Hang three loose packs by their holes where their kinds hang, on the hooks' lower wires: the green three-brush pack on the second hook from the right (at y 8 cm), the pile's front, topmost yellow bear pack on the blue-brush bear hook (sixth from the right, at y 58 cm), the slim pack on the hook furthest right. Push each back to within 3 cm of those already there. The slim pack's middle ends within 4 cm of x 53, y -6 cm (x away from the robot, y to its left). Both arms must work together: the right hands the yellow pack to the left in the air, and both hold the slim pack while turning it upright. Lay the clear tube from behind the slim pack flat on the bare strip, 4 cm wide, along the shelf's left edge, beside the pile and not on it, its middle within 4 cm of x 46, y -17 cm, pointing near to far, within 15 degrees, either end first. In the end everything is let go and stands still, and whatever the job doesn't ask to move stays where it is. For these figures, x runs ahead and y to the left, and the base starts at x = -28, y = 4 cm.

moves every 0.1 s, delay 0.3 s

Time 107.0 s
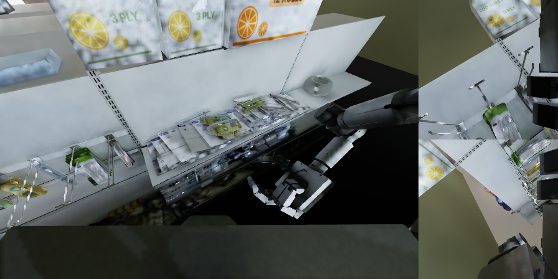C551 R544612308416457533538497592066e597531297 L399647251436456563577474559057e418581172 E500550

B498506522
B498507522
B497507522
B497507522
B497506522
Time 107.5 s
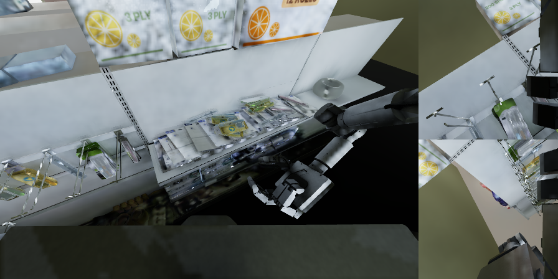C551 R547611308416457534539497592066e599530297 L402646253437456564577474558057e419580174 E500550

B498506522
B498506522
B497506522
B497506522
B497506523
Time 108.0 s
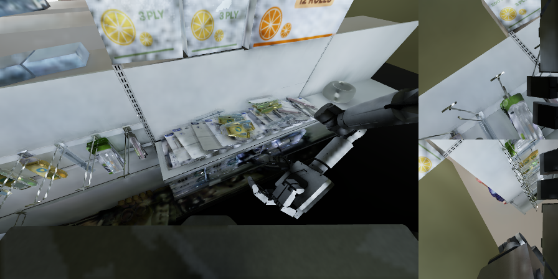C551 R542613307416457534539497592066e595532296 L397648251437456564577474558057e415582173 E500550

B497506523
B497506522
B497506522
B497506522
B497506522
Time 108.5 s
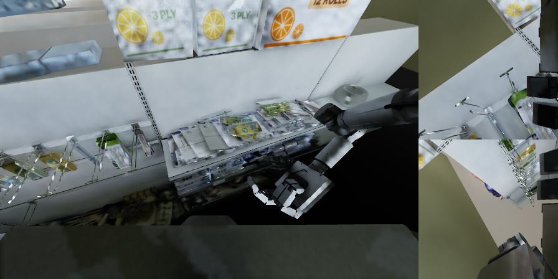C551 R545611307416457532537497593066e597530297 L400646250436456563576474560057e419580171 E500550

B496506522
B496506522
B496505523
B496505522
B496505522
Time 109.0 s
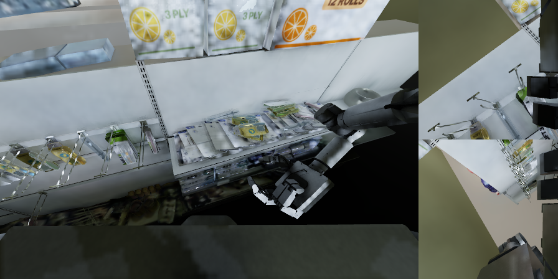C550 R545609308416457533538497592066e597529297 L399645251436456563577474559057e418579173 E500550

B496506522
B496506522
B496506522
B496506523
B497506523
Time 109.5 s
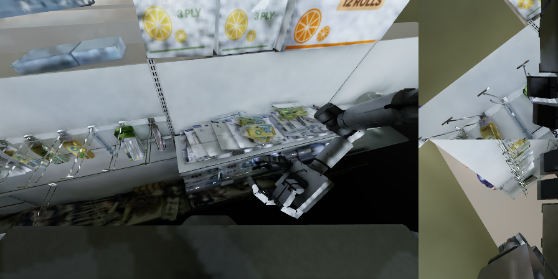C550 R547608310416457534539497592066e599528299 L401643255437456564577474558057e419578176 E500550

B498506523
B499506522
B499506522
B500506522
B500507522
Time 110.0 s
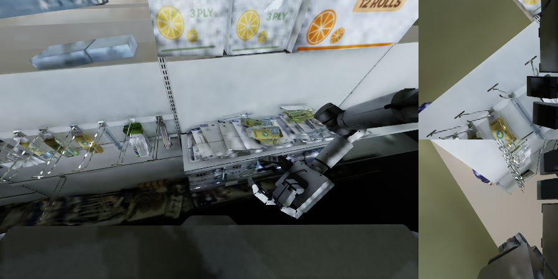C551 R542615306415457532537497593066e594534296 L397650248436456562576474560057e417584169 E500550

B501507522
B501507522
B501507523
B501507522
B501507522
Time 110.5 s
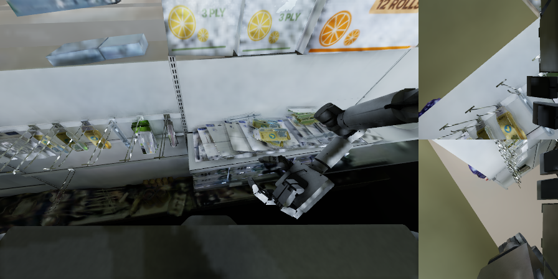C550 R546611307416457533538497592066e598530296 L401646251437456563577474559057e419580172 E500550

B501507522
B501506522
B502506523
B502506523
B502507522
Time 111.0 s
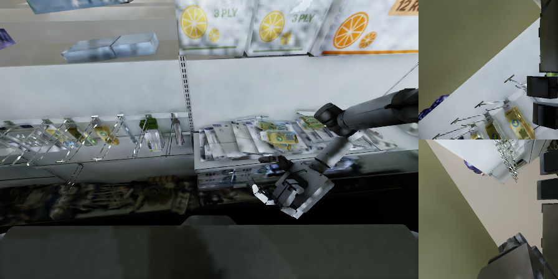C551 R546611308416457533538497593066e599530297 L401646251436456563576474559057e420580172 E500550

B501507522
B501507522
B501507522
B502507522
B502507523
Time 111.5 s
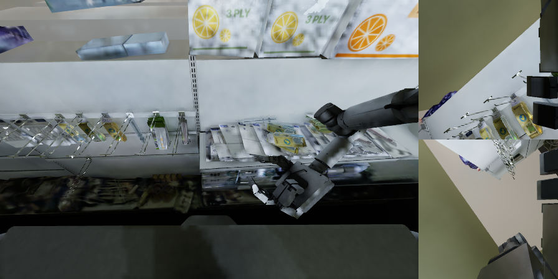C551 R546611308416457533538497593066e599530297 L401646251436456563576474559057e420580172 E500550

B502506523
B501506522
B501506522
B501507522
B502507522
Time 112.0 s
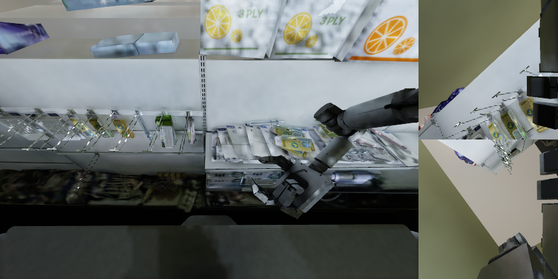C551 R543612308416457534539497592066e595531296 L398647252437456564577474558057e415581174 E500550

B502507522
B502507522
B501506523
B501506523
B501506522
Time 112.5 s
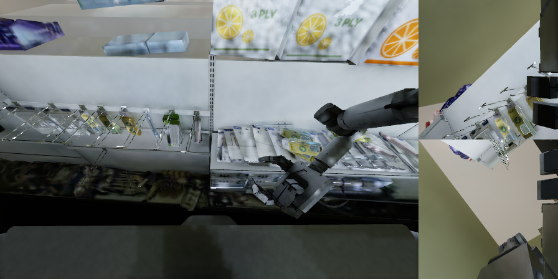C551 R544610306416457534539497592066e596529295 L398645251437456564577474558057e416579172 E500550

B502507522
B502507522
B502507522
B501507522
B501506522
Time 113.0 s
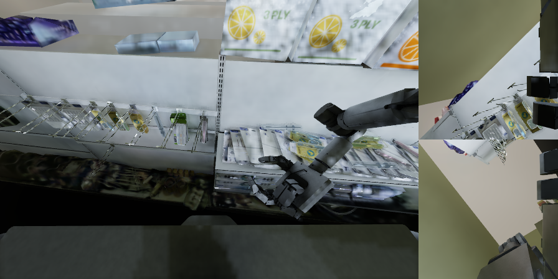C550 R544610308416457533538497592066e596529297 L399645252437456563577474559057e417579173 E500550

B501506522
B501506523
B501507522
B501507523
B501507522
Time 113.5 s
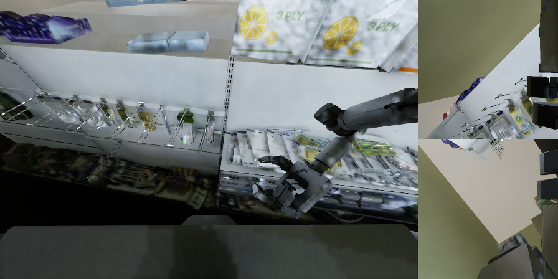C551 R545611309416457533538497593066e597530299 L400646252436456563576474559057e419580173 E500550

B501507522
B501506522
B501506522
B501506523
B501507523
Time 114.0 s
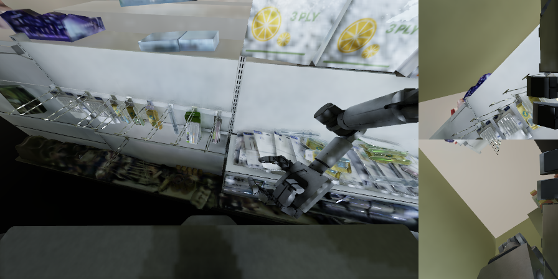C551 R545611308416457533538497593066e597531297 L400646251436456563576474559057e418581172 E500550

B501507522
B500507522
B500507522
B500507522
B500507522
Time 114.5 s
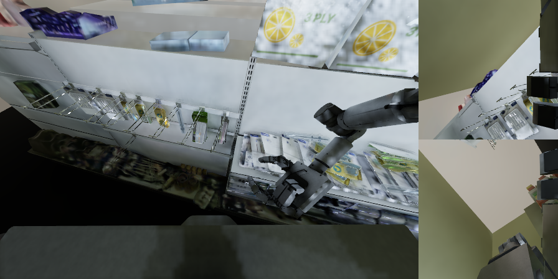C550 R545616310416457534538497592066e597536299 L400652254437456563577474559057e418586175 E500550

B500507523
B500507522
B500507522
B500507522
B500507522
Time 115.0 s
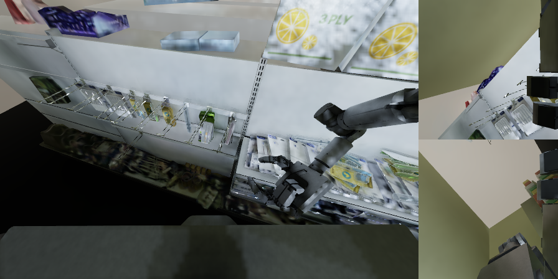C551 R546612307416457533538497593066e599532296 L402647250436456563576474559057e420582171 E500550

B500507522
B499506522
B499505517
B499503511
B500502507
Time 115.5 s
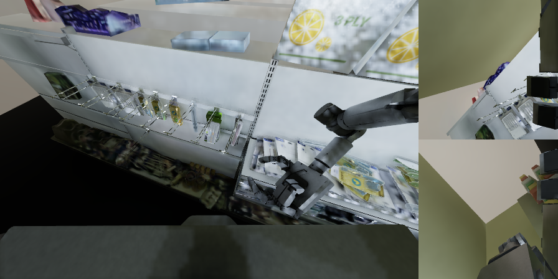C550 R547614304416457532537497593066e600533294 L402649247436456563576474560057e421583168 E500550

hold
hold
hold
hold
R500500500500500500540
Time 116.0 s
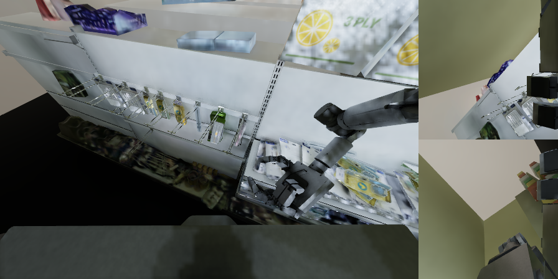C550 R547614304416457533538497593066e600533294 L403649247436456563576474559057e421583168 E500550

R500500500500500500540
R500500500500500500540
R500501500500500500534
R500501500500500500515
hold
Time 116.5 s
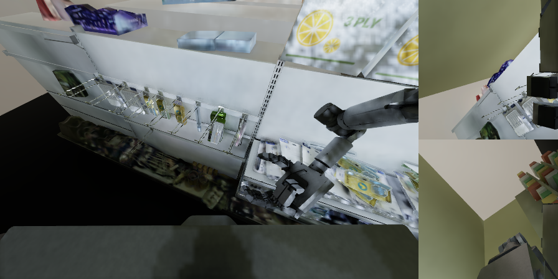C550 R547614304416457533538497593116e600533294 L403649247436456563576474559057e421583168 E500550

hold
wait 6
R499499500498502501500e501500500
R497497500492508502500e504500501
R495495500484516504500e507500501
R495494501477522505500e509500501
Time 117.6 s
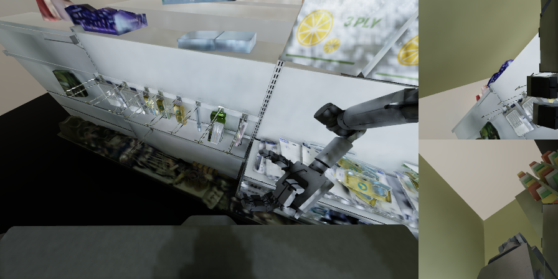C550 R547614304416457533538497592141e600533294 L403649247436456563576474559057e421583168 E500550

R496493502471527507500e512500501
R498493504466531508500e514500500
R503496506462534509500e515500500
R507499507460536510500e516501500
R511501505459536511500e516500499
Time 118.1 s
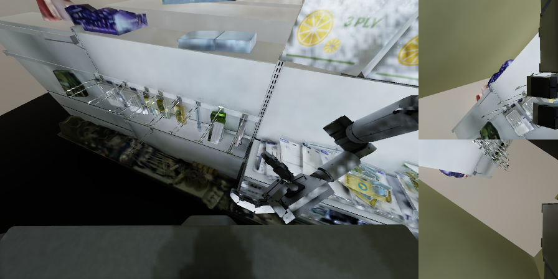C550 R545611305437470571565529570141e604533294 L403649247436456563576474559057e421583168 E500550

R515503503460535511500e516500498
R516505501462533511500e515500498
R516506497466530512500e514501498
R516506495470527511500e513502499
R514506495476522509500e510500498
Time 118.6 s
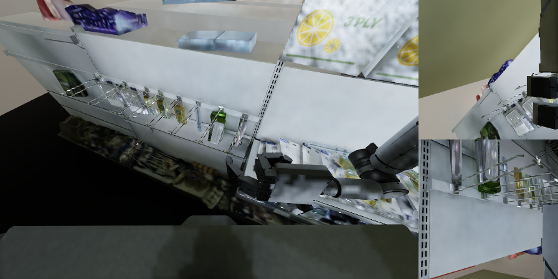C550 R549611308498535594574564478141e612533294 L403649247436456563576474559057e421583168 E500550

R510504496483517506500e507500498
R505502497490509503500e505499498
R502500499496503501500e502499499
hold
hold
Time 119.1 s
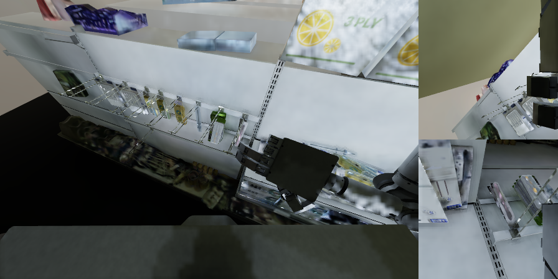C550 R557614307525579557538546420141e618534293 L403649247436456563576474559057e421583168 E500550

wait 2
R501501502500501500500e500503501
R504501507500504500500e500503501
R507502514500507499500e500501501
R511503520500510499500e501500500
R516503525500513499500e502500500
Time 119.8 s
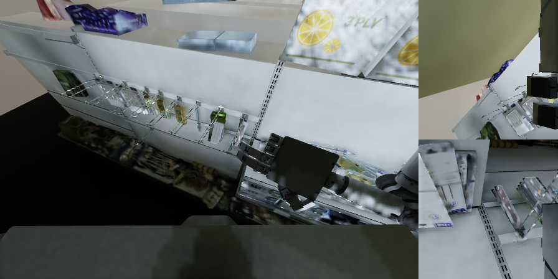C550 R558614307527580554535544417141e619533292 L403649247436456563576474559057e421583168 E500550

R520503528499516498500e502499500
R525503530499519498500e502499499
R529504529499520498500e502500500
R533505527498522498500e503499499
R537505525497523498500e504498499
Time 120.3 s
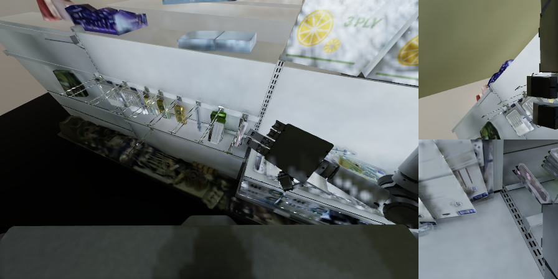C550 R567615321541579545514543411141e620533292 L403649247436456563576474559057e421583168 E500550

R540506521496523498500e504497498
R542505516496523499500e504498499
R542506510496523499500e503499499
R542507505496523499500e502500500
R540507500495522499500e503500500
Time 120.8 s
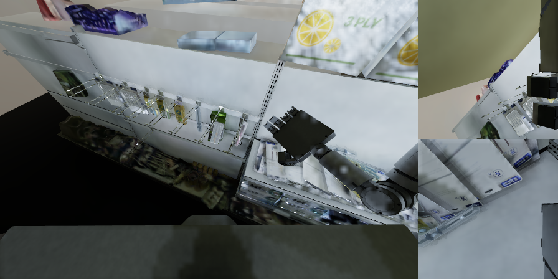C550 R584618333558579522481539410141e621533292 L402649247436456563576474559057e421583168 E500550

R537506495495521499500e503499499
R533506492495519500500e502499500
R528507490495516500500e502499499
R523505490496514499500e502500500
R517504491497511500500e501501500
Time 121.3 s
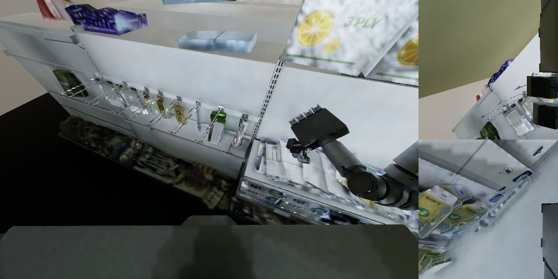C550 R607621336562578489445533423141e623532292 L402649247436456563576474559057e421583168 E500550

R512503492498508500500e501500500
R507501495499505500500e501500500
R502501499e501500500
R500500500
hold
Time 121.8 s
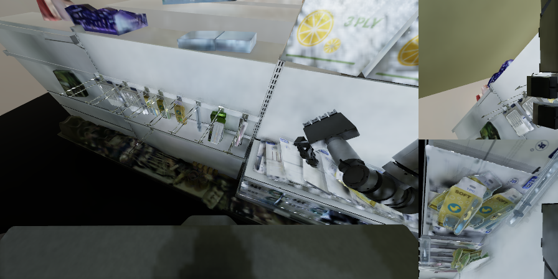C550 R619624330557576468427528437141e624532292 L402649247436456563576474559057e421583168 E500550

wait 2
R506509498500503501500e500505502
R518528493499509504500e499517507
R526541489500514505500e499525510
R522532491501511503500e498522509
R510513495499504500500e499509503
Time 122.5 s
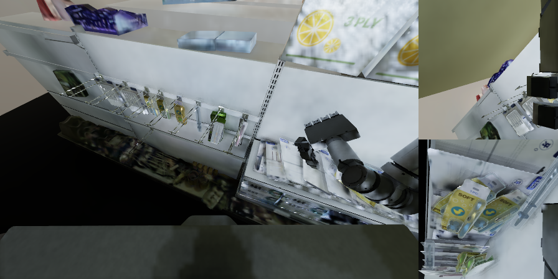C550 R619625330554577467425527440141e624533292 L402649247436456563576474559057e421583168 E500550

R501502500
hold
hold
hold
hold
